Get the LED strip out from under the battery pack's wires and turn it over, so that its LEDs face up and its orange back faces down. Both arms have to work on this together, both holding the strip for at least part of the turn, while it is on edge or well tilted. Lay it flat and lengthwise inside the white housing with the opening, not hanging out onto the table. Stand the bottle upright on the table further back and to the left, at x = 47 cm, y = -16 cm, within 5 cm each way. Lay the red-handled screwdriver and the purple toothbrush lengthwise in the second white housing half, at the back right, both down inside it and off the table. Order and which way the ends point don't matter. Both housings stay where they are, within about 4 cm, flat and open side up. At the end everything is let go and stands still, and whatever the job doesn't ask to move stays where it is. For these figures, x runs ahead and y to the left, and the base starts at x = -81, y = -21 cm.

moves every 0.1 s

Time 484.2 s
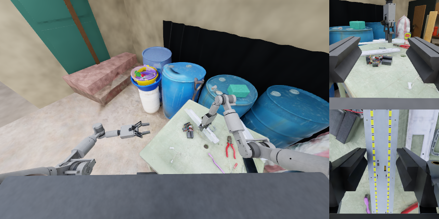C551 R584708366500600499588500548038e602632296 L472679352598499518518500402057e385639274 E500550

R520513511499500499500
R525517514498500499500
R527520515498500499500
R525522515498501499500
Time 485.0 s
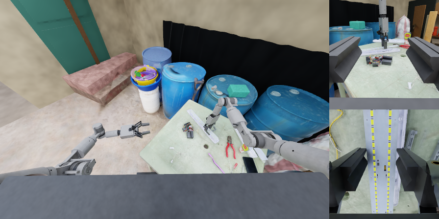C551 R600725375503600495588500548038e609627306 L472679352598499518518500402057e385639274 E500550

R503516503
R502511501
R501508500
R500505500
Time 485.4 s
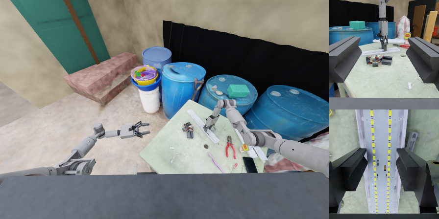C551 R601729376502600495588500547038e609626307 L472679352598499518518500402057e385639274 E500550

R500503500
R500501501499499500514
R499500501499499500511
R499500501500500500508
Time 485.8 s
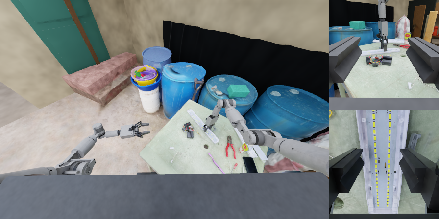C551 R601730376502600494588501548047e609625308 L472679352598499518518500402057e385639274 E500550

hold
hold
hold
R500495500
R500490500
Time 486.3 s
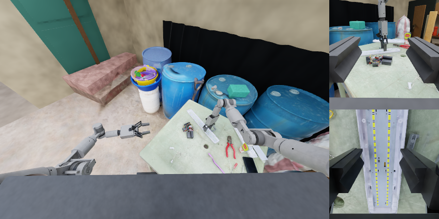C551 R601728377502600495588501548047e609626308 L472679352598499518518500402057e385639274 E500550

R502480498
R505471496
R510462491500500500526
R515455486500501500526
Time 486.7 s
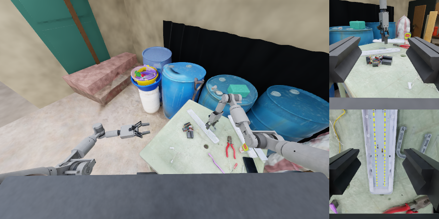C551 R604713374502600495588500548062e612628304 L472679352598499518518500402057e385639274 E500550

R524458479501503500519
R530463474502504500500
R536472467503507500500
R541480464505510501500
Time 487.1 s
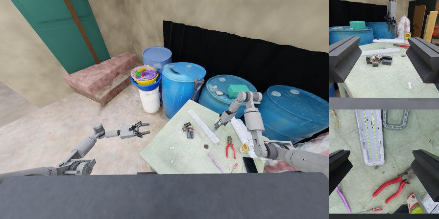C550 R619699362501600500592499539072e622633291 L473680353599499517517500401057e385640275 E500550

R544486461506512501500
R547491458505513501500
R547492458505513502500
R547491458506513501500
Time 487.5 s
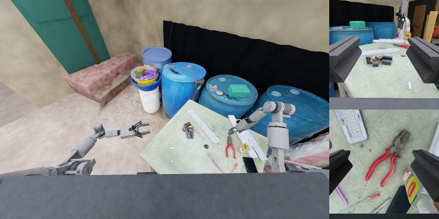C550 R639694345500600508598498520072e633637270 L473680353599499517517500401057e385640275 E500550

R547492458506513501500
R546492458506514502500
R540493463505512501500
R535495468503510501500e512493461
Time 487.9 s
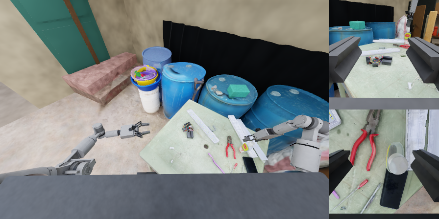C551 R657690330500599517600499503073e638635251 L472679352598499518518500402057e385639274 E500550

R524496478503507501500e511494472
R516497485502504500500
R507499492
R501500498
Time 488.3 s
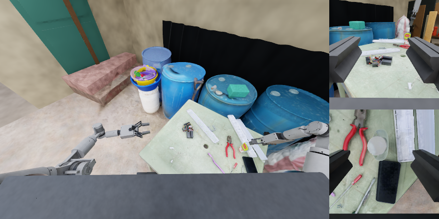C551 R663688325501598519600500497073e641634244 L472679352598499518518500402057e385639274 E500550

R500501500
hold
R499505502500501500494
R499509503500501500494
R498517504500501500492
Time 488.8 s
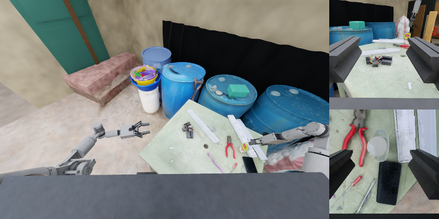C551 R662691326501598519600499496067e640634244 L472679352598499518518500402057e385639274 E500550

R498524505
R498529505500502501500
R498532505
R498528504
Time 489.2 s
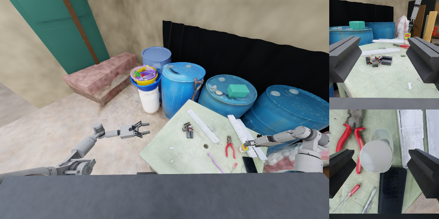C551 R662703328501598519600500494065e635635243 L472679352598499518518500402057e385639274 E500550

R498523502
R500515501
R500509501
R500504501
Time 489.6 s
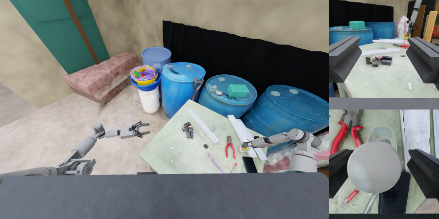C551 R661709328501598519600500494065e633636243 L472679352598499518518500402057e385639274 E500550

hold
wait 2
R500501500500501500494
R500501500500501500494
R500500500500500500489
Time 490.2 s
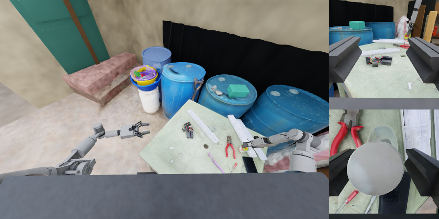C551 R661709328501598519600500494058e633636243 L472679352598499518518500402057e385639274 E500550

R500500500500500500489
R500500500500500500489
R500500500500500500489
R500500500500500500489
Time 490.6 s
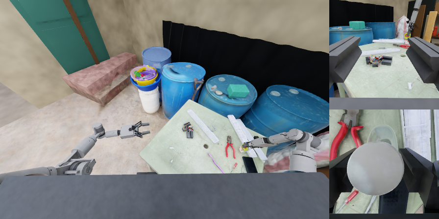C551 R661709328501598519600500494041e633636243 L472679352598499518518500402057e385639274 E500550

R500501500500500500489
R500501500500500500489
R500500500500500500489
R500500500500500500489
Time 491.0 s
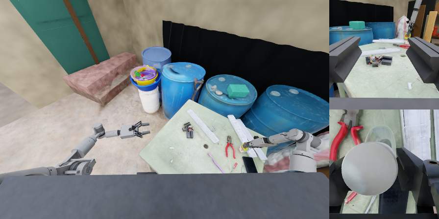C551 R661709328501598519600500494034e633636243 L472679352598499518518500402057e385639274 E500550

R500500500500500500494
R500500500500500500494
R499496501500500500494
R499492502500500500504
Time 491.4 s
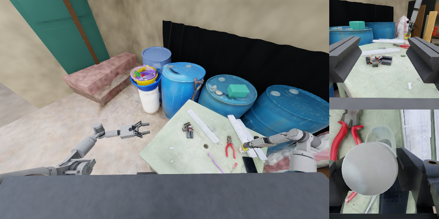C551 R661709328501598519600500494034e633636244 L472679352598499518518500402057e385639274 E500550

R498486508
R496481514
R493481526
R490481537
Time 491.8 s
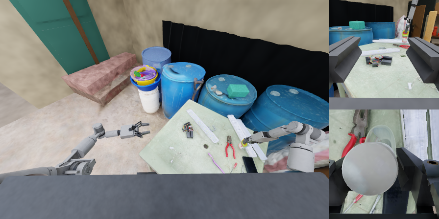C551 R658701336501598518600501493034e635636253 L472679352598499518518500402057e385639274 E500550

R487485549
R484491557
R483495561
R483497561
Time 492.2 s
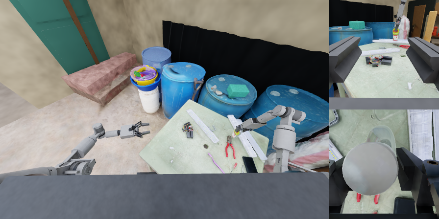C551 R651698360500598518600501493034e632635275 L472680352598499518518500402057e385639274 E500550

R483500561
R483502562
R484506557
R484509553
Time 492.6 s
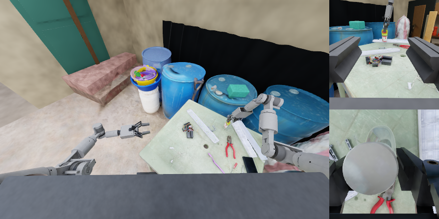C551 R644701384501598518600501494034e627630295 L472680352598499518518500402057e385639274 E500550

R489511540
R492511530
R496509517
R498507508
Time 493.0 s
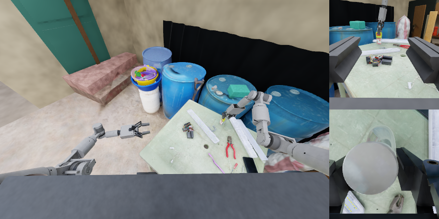C550 R642707393500598518600501493034e625626304 L473680353599499517517500401057e385640275 E500550

R500505502
hold
hold
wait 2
R500502500
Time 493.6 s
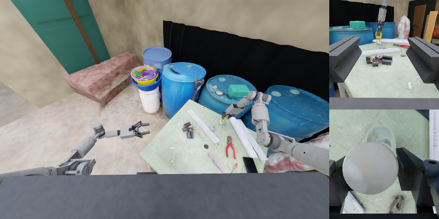C550 R642707394501598519600501493034e625626304 L473680353599499517517500401057e385640275 E500550

R500504500
R501505500
R501506500
R501505500
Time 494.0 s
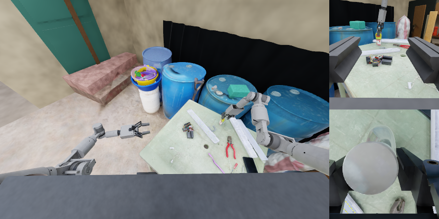C550 R642709394501598519600501493034e625626304 L473680353599499517517500401057e385640275 E500550

R501504499
R501503499
R500501500500500500522
R500500500500500500522
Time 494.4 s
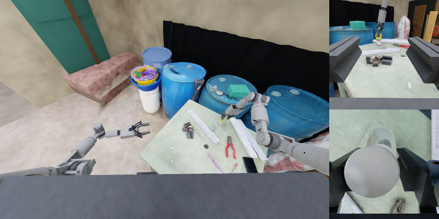C550 R642710394501598519600501492045e625626304 L473680353599499517517500401057e385640275 E500550

R500501500500500500517
hold
hold
hold
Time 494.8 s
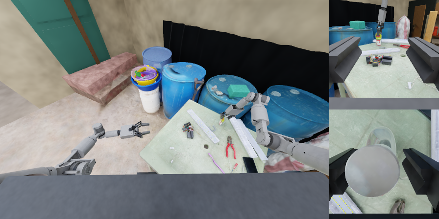C550 R642710394501598519600501492054e625626304 L473680353599499517517500401057e385640275 E500550

R501494498500500500516
R500487497500500500516
R500476494500500500511
R500467490
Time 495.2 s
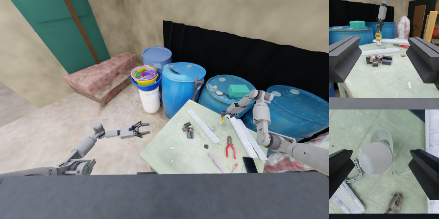C550 R642701393501598519600501493068e625626303 L473680353599499517517500401057e385640275 E500550

R499464481
R498464473
R497477461499501500500
R496491451499503500500
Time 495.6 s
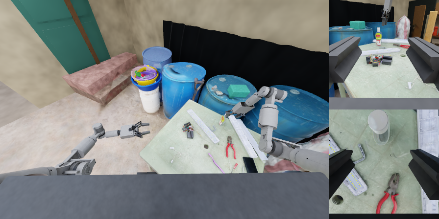C550 R641689379502598519600500491068e626631294 L473680353599499517517500401058e385640275 E500550

R496506442498507500494
R495516437498510501494
R495522437497512502489
R495526437496515502489
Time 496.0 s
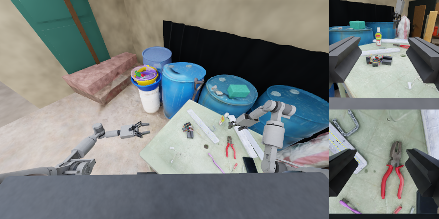C550 R639695353502599515597502474058e622638273 L473680353599499517517500401058e385640275 E500550

R495527438496516501489
R495528437496515501489
R495527438496515502489
R495527438496516502490
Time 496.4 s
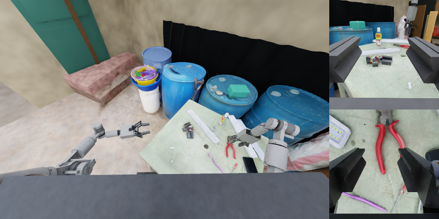C550 R637706327503600509588502452041e614640251 L473680353599499517517500401058e385640275 E500550

R495527438496516501495
R493527438496516502500e486492445
R494524444497514502500e494490450
R496521450497512501500
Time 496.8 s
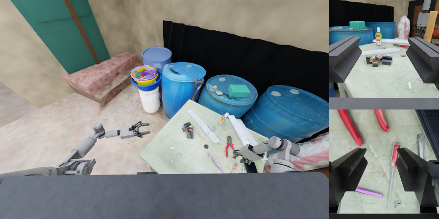C550 R636717303503600504574500433038e608637231 L473680353599499517517500401058e385640275 E500550

R497514466498508501500
R498509479499505501500e508493479
R499505490499503500500e512496487
R501501496
